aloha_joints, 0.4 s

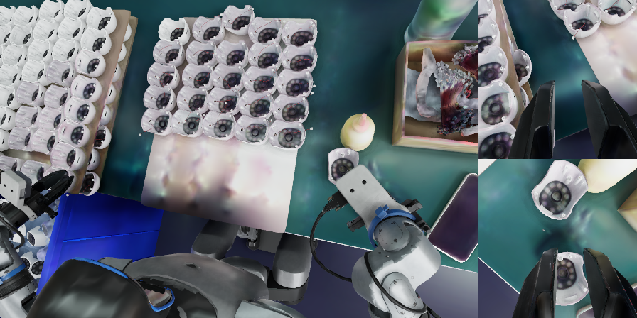R joints 8 -77 -35 -42 27 75 63, 209 -258 134, 41 17 -90, 70 -69 19, 20. L joints 52 57 81 -14 -40 40 -71, 150 360 167, 76 -25 -60, -35 -94 -6, 21. Camera 168 -186 709, 12 29 -95, 17 -95 -27
[0.900, 0.987, 1.416, -0.241, -0.701, 0.692, -1.234, 0.26, 0.144, -1.341, -0.615, -0.731, 0.470, 1.311, 1.106, 0.25]

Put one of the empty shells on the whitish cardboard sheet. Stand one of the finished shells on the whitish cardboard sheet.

[0.894, 0.883, 1.349, -0.315, -0.639, 0.657, -1.143, 0.25, -0.468, -1.598, 0.164, -0.593, 0.511, 1.187, 1.046, 0.24]
